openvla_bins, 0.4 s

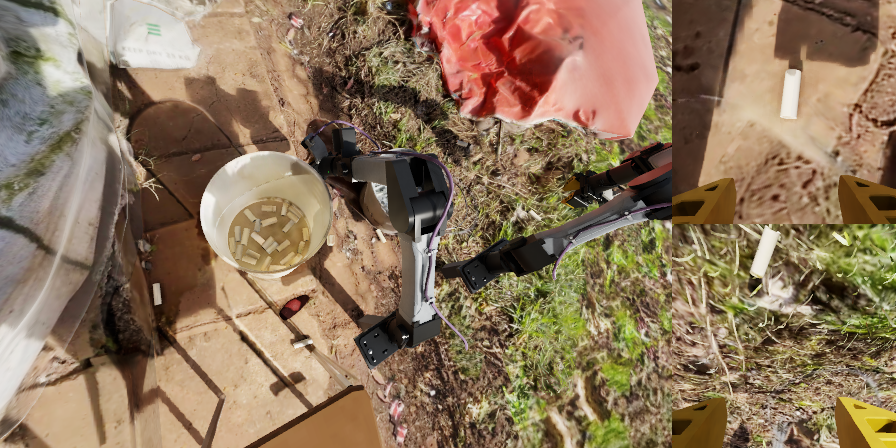R 793 -98 918, -27 30 92, -41 83 -39, 50. L -94 -181 849, -74 -12 66, 56 -66 50, 48. Camera 930, 24 -27 -93

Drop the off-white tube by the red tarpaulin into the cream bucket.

147 143 164 122 147 167 136 118 131 146 132 128 125 134
